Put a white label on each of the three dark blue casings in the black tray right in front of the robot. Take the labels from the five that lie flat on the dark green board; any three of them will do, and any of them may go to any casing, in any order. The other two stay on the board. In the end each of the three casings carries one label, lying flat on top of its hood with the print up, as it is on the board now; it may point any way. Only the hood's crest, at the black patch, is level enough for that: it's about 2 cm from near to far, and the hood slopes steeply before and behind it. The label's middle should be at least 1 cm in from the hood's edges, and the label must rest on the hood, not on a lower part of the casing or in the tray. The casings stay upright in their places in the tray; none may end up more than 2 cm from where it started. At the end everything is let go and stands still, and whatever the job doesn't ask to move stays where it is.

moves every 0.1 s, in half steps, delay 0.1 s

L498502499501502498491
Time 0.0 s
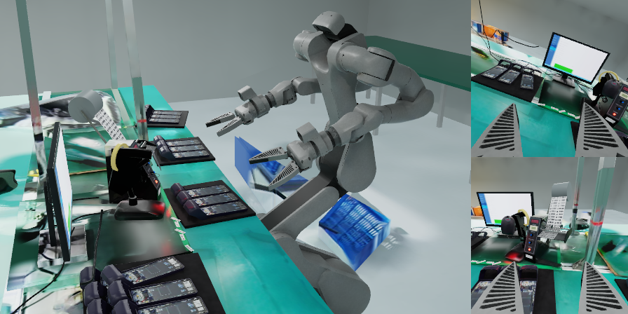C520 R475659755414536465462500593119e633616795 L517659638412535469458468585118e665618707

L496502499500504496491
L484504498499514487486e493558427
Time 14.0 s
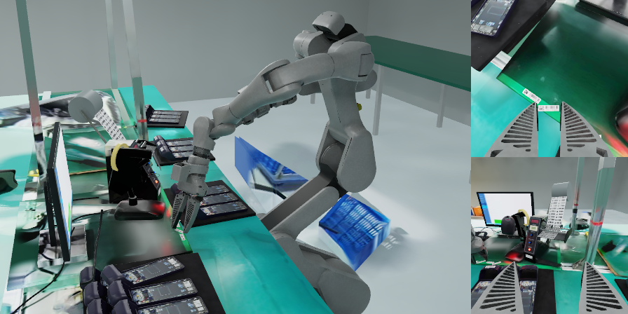C520 R475659755414536465462500593119e633616795 L454711646473591467422500563040e529575639

hold
L503494499
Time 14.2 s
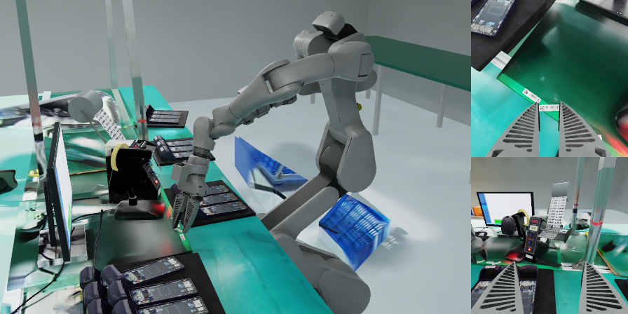C520 R475659755414536465462500593119e633616795 L454711646473591467422500563037e529575639

L502486501
L504474508
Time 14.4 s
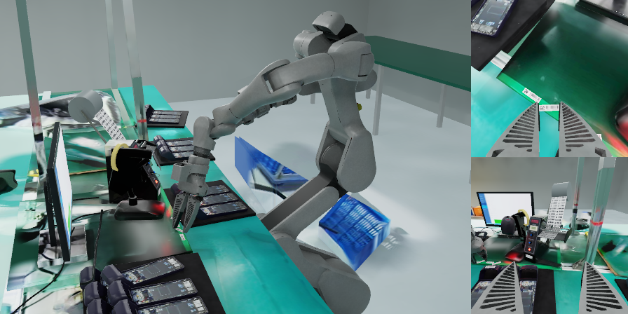C520 R475659755414536465462500593119e633616795 L454710647473591468422500563037e529575639

L505466517
L501474513
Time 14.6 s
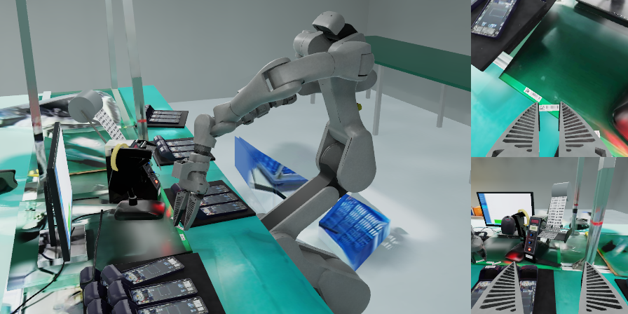C520 R475659755414536465462500593119e633616795 L455708648473591467423500563037e529573638

L499488504
L501496498
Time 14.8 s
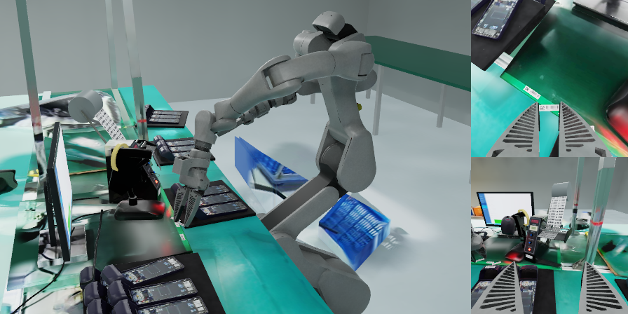C520 R475659755414536465462500593119e633616795 L455706649473591468423500563037e529572638

hold
hold
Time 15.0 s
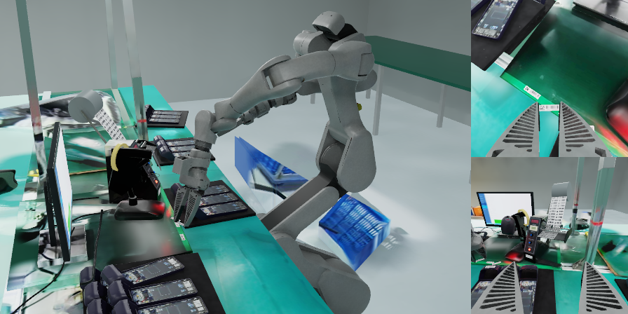C520 R475659755414536465462500593119e633616795 L455706649473591468423500563037e529572638

hold
hold
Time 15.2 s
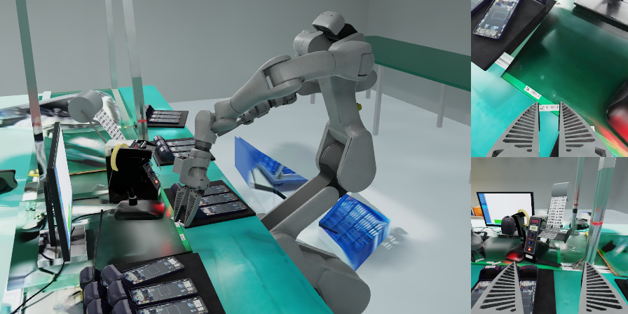C520 R475659755414536465462500593119e633616795 L455706649473591467422500563037e529572638

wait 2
L500492506
L499486515500502500500
L496470545500512500500
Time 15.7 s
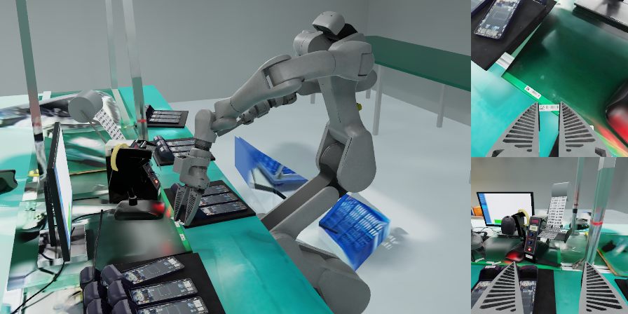C520 R475659755414536465462500593119e633616795 L455705649473591467422500563037e529571638

L496456575500522500500
L496454603500534500500
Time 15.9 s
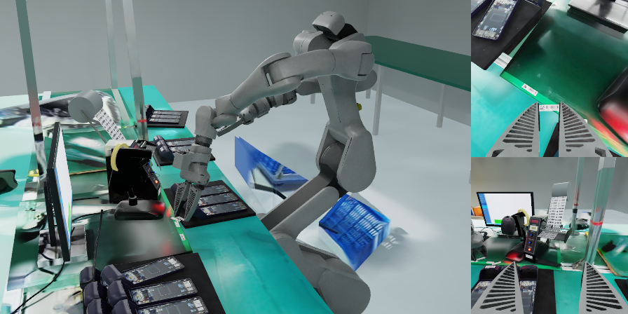C520 R475659755414536465462500593119e633616795 L455703652473591468424500565037e529570639

L494458615499540502500
L495470624497542501500
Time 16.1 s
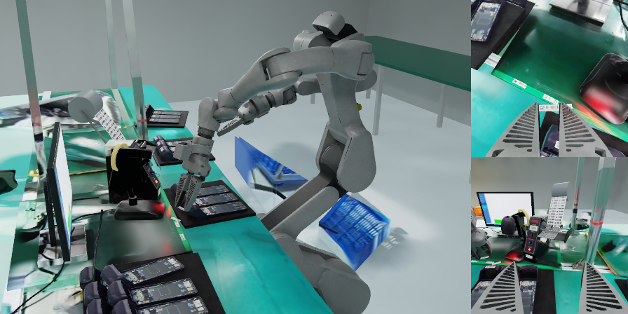C520 R475659755414536465462500593119e633616795 L454697664469591472433499574037e529566641

L496478626498544499500
L498496621500538500500
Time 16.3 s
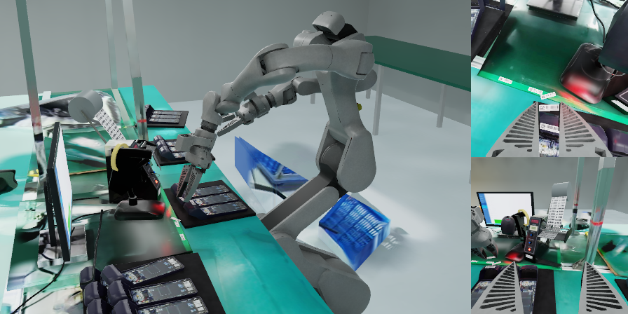C520 R475659755414536465462500593119e633616795 L454695676465591476444500583037e527564645

L497508612500530500500
L499524585500518500500
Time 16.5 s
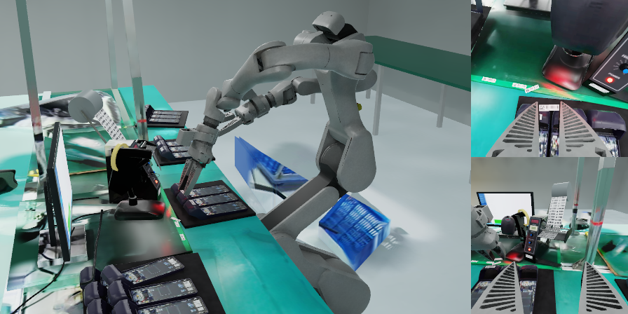C520 R475659755414536465462500593119e633616795 L454694688462591481454500589037e526563649

L499532559500510500500
L501528532e489510536
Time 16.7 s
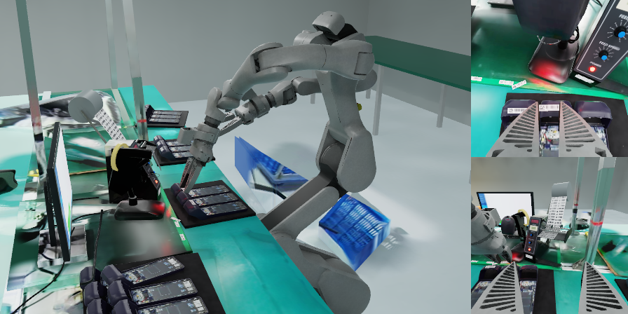C520 R475659755414536465462500593119e633616795 L454696695461591483459500591037e524565654

L499518515e494500528
L497504503
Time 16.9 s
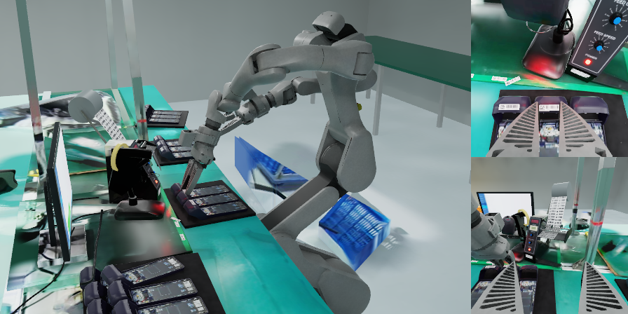C520 R475659755414536465462500593119e633616795 L454699698462591483460500592037e523566656

L496500500
hold
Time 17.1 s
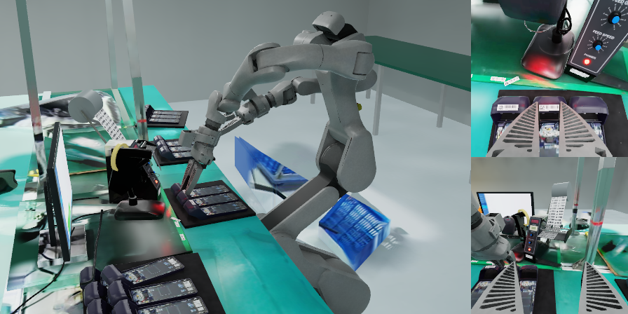C520 R475659755414536465462500593119e633616795 L454699698461591483460500592037e523566658

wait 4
L500502500
L502504501
hold
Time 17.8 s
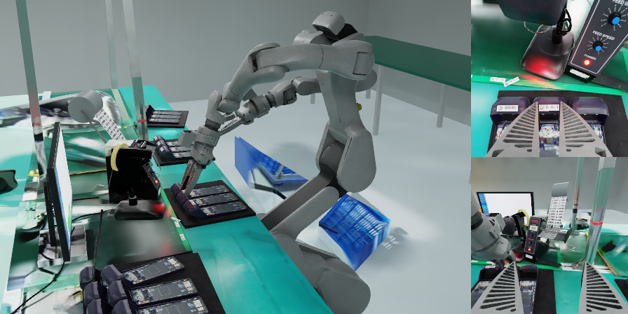C520 R475659755414536465462500593119e633616795 L453699698461591483460500592037e523566658

L501504503
L499502502500500500514
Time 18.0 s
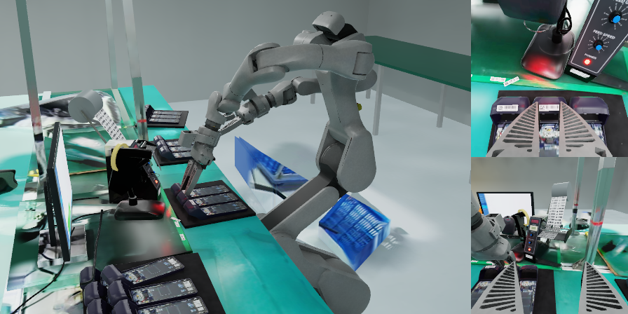C520 R475659755414536465462500593119e633616795 L454700698461591483460500592037e523566658

L500500500500500500514
L500500500500500500509
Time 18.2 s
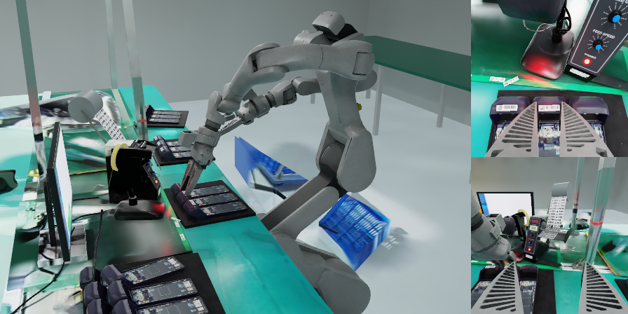C520 R475659755414536465462500593119e633616795 L454700698461591483460500592044e523566658

hold
L501492498
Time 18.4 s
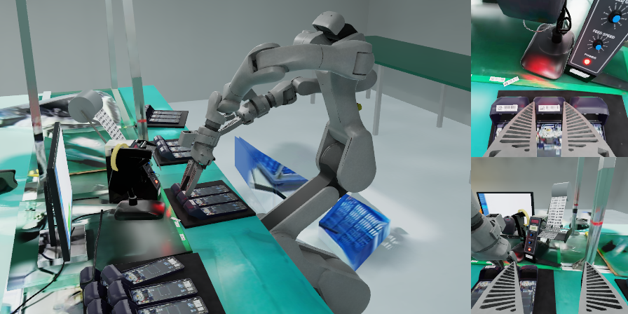C520 R475659755414536465462500593119e633616795 L454700698461591483460500592049e523566658

L500484496
L501472462501502498500
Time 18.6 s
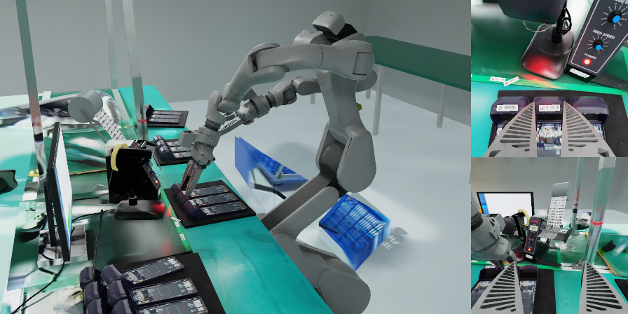C520 R475659755414536465462500593119e633616795 L454699698461591483460500592049e523565658

L503466429501504496500
L502476390501506496500
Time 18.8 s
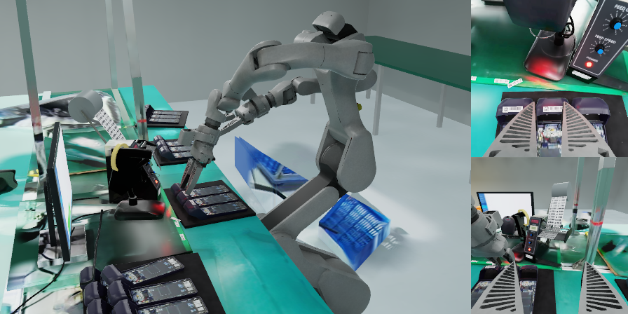C520 R475659755414536465462500593119e633616795 L454697694462591484461500592049e525563654

L500486372502506494500
L500498366503506492500
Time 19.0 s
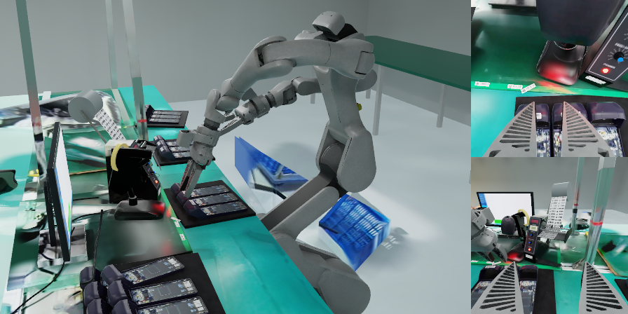C520 R475659755414536465462500593119e633616795 L455695683463592486463500593049e528559647

L499506365503508492500
L500518366502506494500
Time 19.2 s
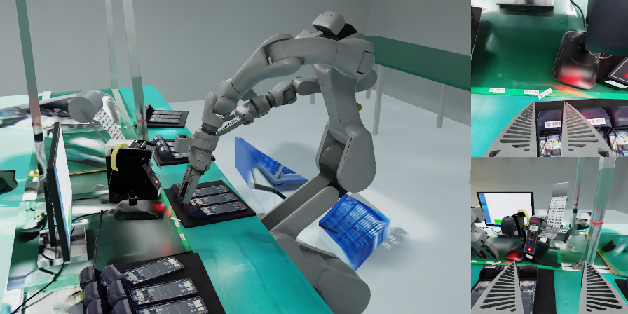C520 R475659755414536465462500593119e633616795 L455696670466593488466500594049e532557639

L502524368502506494500e533520440
L503536382502506494500e525532450
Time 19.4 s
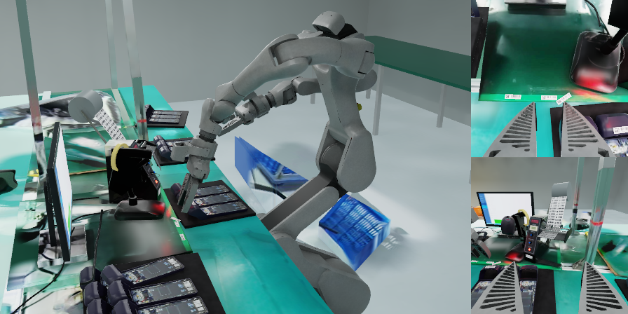C520 R475659755414536465462500593119e633616795 L455698657467594489469500595049e535558634

L508550390503502492500
L509550418
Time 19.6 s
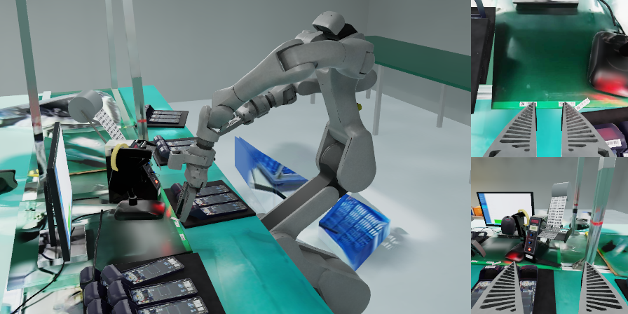C520 R475659755414536465462500593119e633616795 L454700649468594490470500596049e537560630

L506544443
L504530472
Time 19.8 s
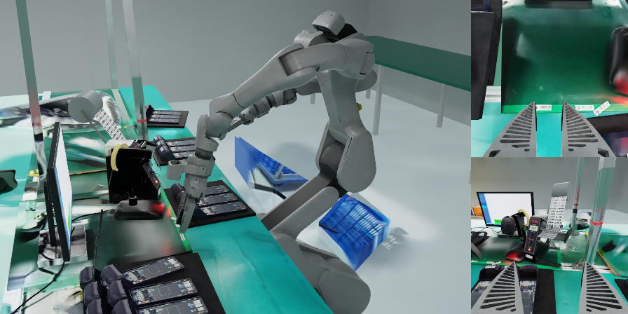C520 R475659755414536465462500593119e633616795 L455706639470595491470499596049e537564628

L506518485
L502506494
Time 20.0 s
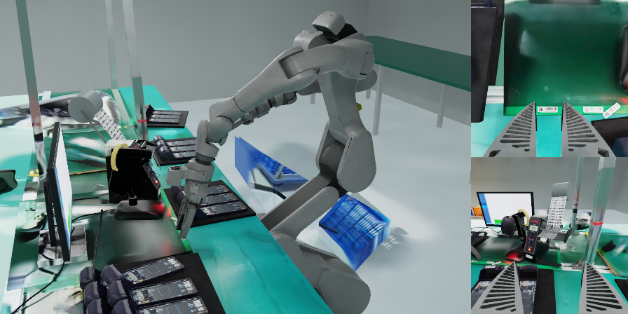C520 R475659755414536465462500593119e633616795 L455709636470595491470499595049e537565628

L501504496
hold
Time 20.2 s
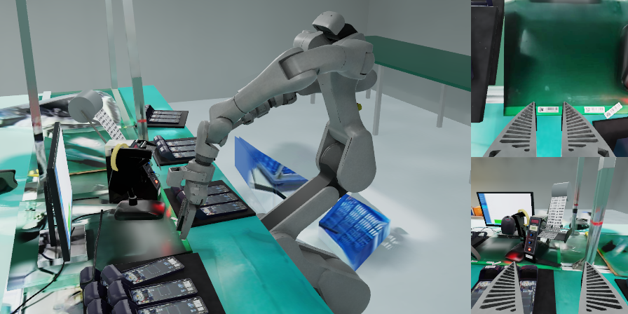C520 R475659755414536465462500593119e633616795 L456709636470595491470499595049e537566628

hold
hold
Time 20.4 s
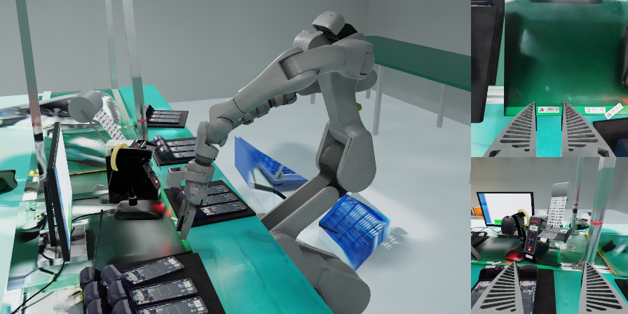C520 R475659755414536465462500593119e633616795 L456710636470595491470500595049e537566628

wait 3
L500504500
L501508498498502499500
L500508500
L500506500
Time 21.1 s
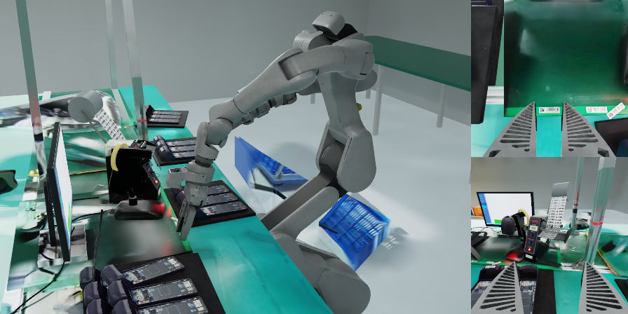C520 R475659755414536465462500593119e633616795 L456710636470595491471500596049e536566628

hold
L500504500
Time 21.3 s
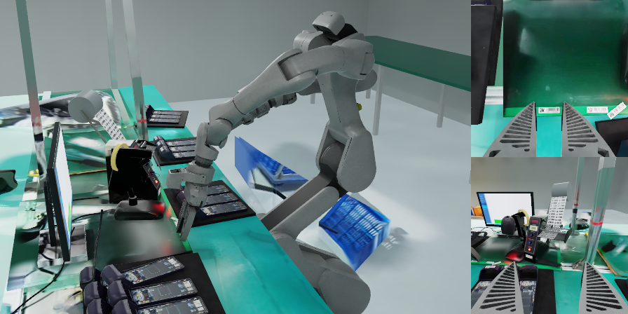C520 R475659755414536465462500593119e633616795 L456711636470595491471500596049e536567629

hold
L500500500
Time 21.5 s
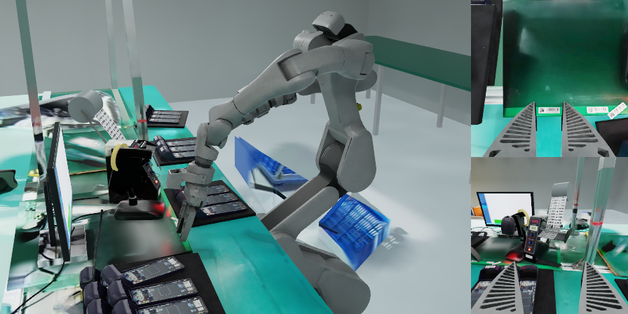C520 R475659755414536465462500593119e633616795 L456711636470595491471500596049e536567629

L500500500
hold
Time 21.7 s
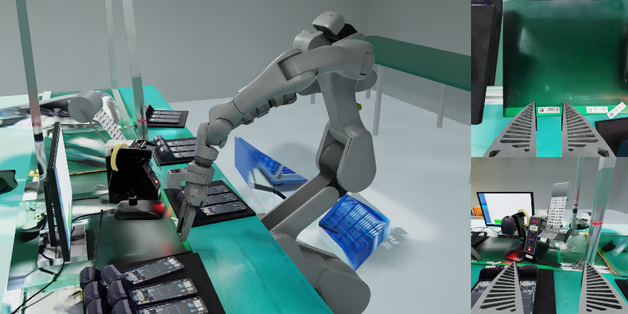C520 R475659755414536465462500593119e633616795 L456711636470595491471500596049e536567629

hold
L500500500500500500486
L500502500500500500486
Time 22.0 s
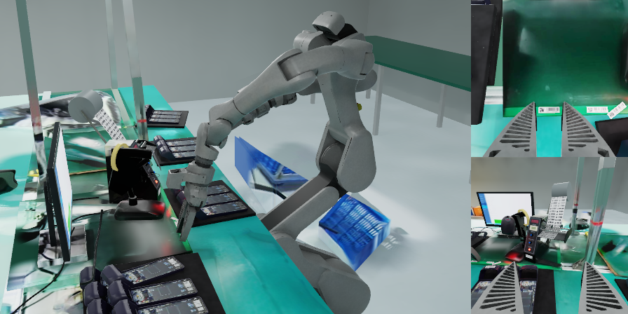C520 R475659755414536465462500593119e633616795 L456711636470595491471500596045e536567629

L500502500500500500493
L500504500
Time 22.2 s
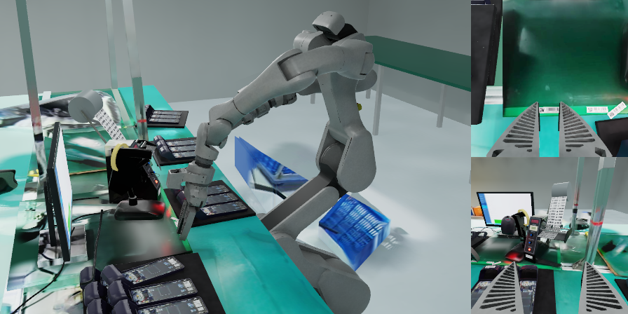C520 R475659755414536465462500593119e633616795 L456711636470595491471500596036e536567629

L500494500
L501486503
L505474510
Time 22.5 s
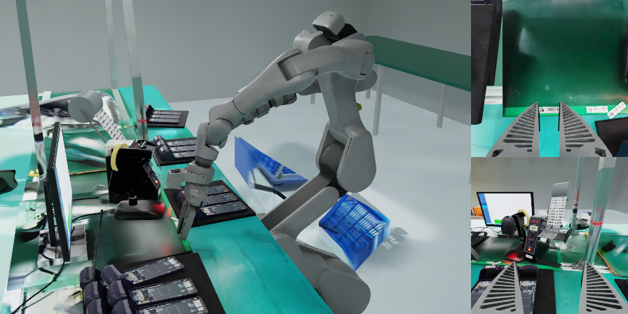C520 R475659755414536465462500593119e633616795 L456711636470595491471501596036e536566629

L510466519
L506474513
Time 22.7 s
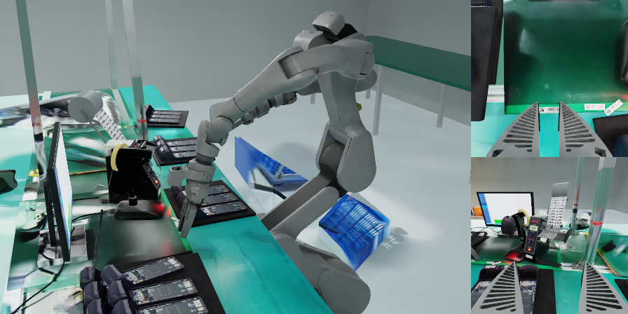C520 R475659755414536465462500593119e633616795 L457708637471595490472501596036e537565628

L496486505
L496496500
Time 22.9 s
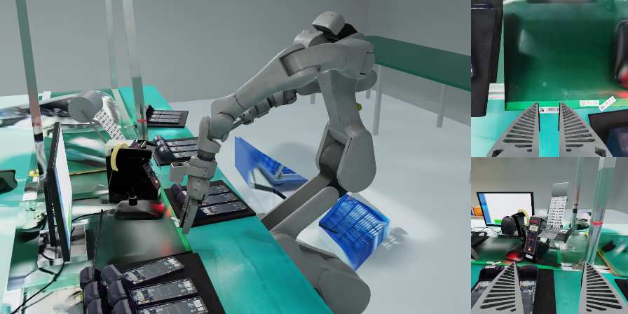C520 R475659755414536465462500593119e633616795 L458706638471595490472501596036e538563627

L497496501
L496496500
L496496500
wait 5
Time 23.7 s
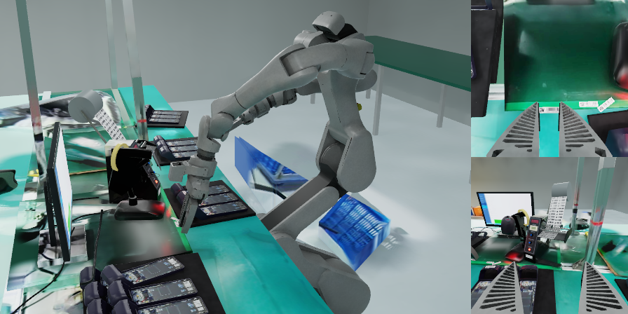C520 R475659755414536465462500593119e633616795 L457706638470595491471501596036e538563627

hold
L499496508
L498490516
L493476555499500502500
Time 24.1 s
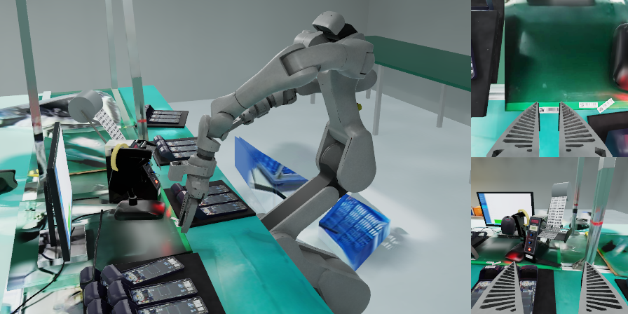C520 R475659755414536465462500593119e633616795 L457705639470595490471501596036e538563628

L487464587
L483462615498502506500
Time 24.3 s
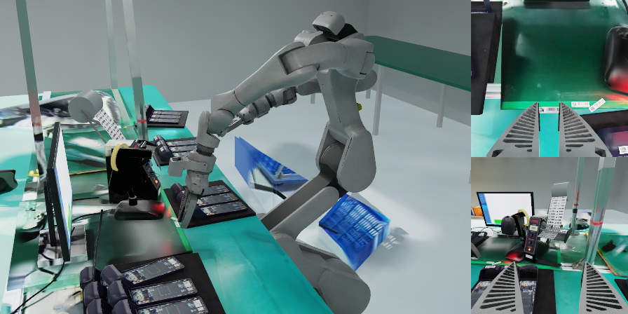C520 R475659755414536465462500593119e633616795 L456702644470595490470500595036e537561629

L482466623498502506500e477498532
L485474633498502506500e472506541
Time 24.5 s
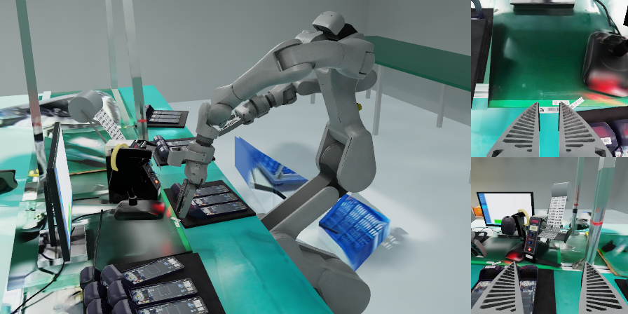C520 R475659755414536465462500593119e633616795 L453698656467594489470500595036e535560632

L490486633498500506500
L490492637498500506500
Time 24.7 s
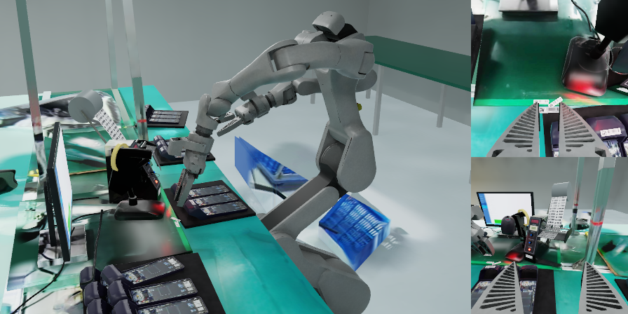C520 R475659755414536465462500593119e633616795 L451695668465593488469500595036e532560637

L487494638498502506500
L487500638498502506500
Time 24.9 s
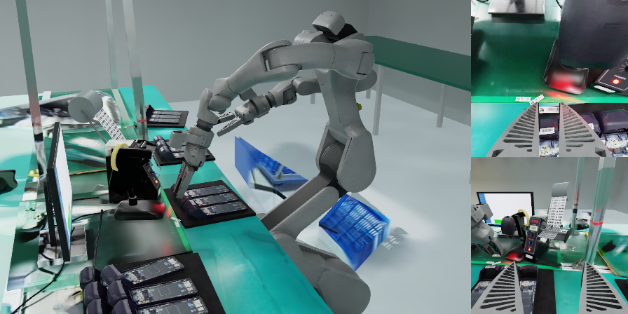C520 R475659755414536465462500593119e633616795 L449693681463592487469500595036e529562643

L486504636498500506500
L489516628
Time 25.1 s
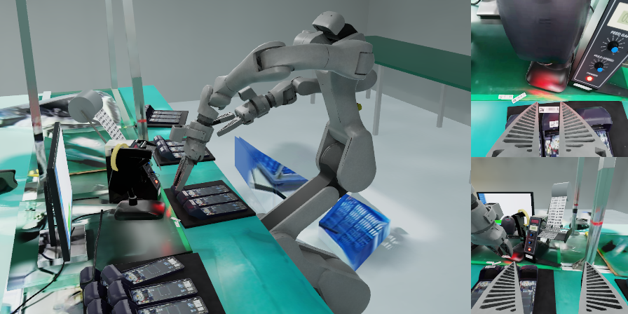C520 R475659755414536465462500593119e633616795 L447692694461591487468500595036e525564652

L489524622499502502500
L493534593
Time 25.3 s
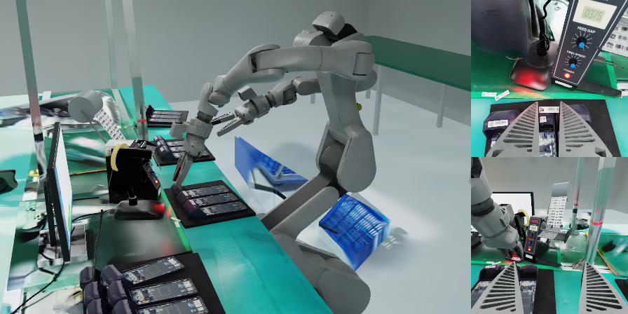C520 R475659755414536465462500593119e633616795 L445693705460590486468500595036e523567661

L499538568
L504530536e497516542
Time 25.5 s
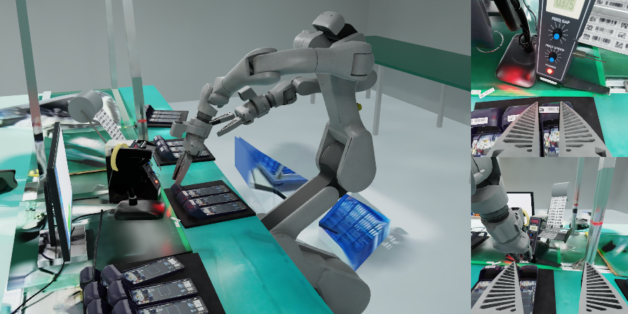C520 R475659755414536465462500593119e633616795 L444696714459590486468500595036e521570668

L504520518e499504525
L499506508
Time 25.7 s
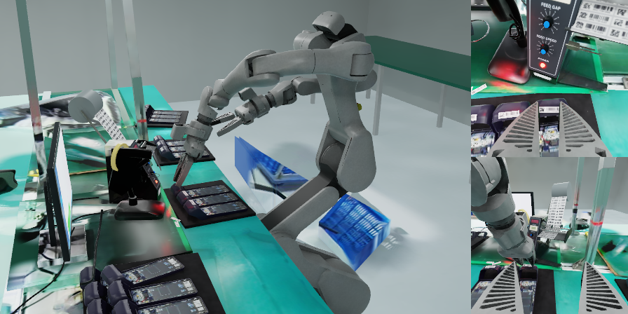C520 R475659755414536465462500593119e633616795 L445699716460590486468500595036e521572671

L500502504
L502504501
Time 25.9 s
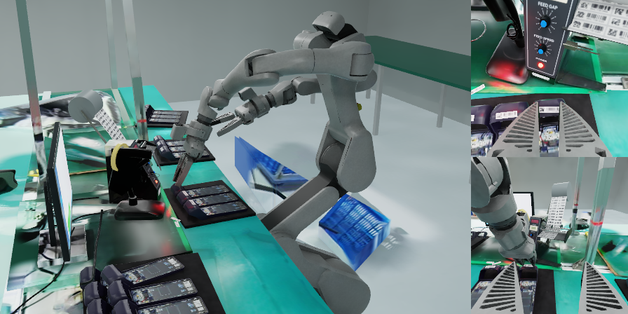C520 R475659755414536465462500593119e633616795 L444699717459590486468500595036e521572672

L502504501
L502504501
L504504501
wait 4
L500500500500500500514
